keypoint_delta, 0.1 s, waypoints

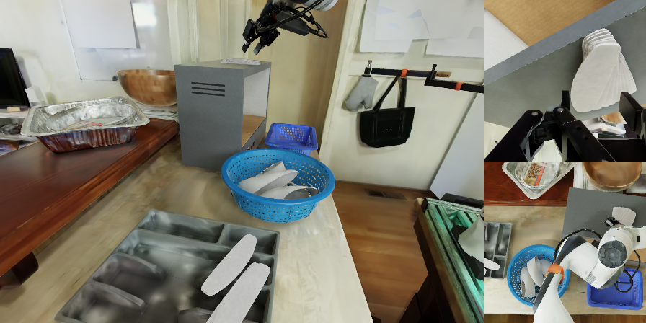R 30 14 923, -48 79 39, -73 -12 -67, 51. Camera 401, 2 44 90, 100 -4 0

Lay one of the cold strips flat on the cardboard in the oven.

R494507506500498500504499509
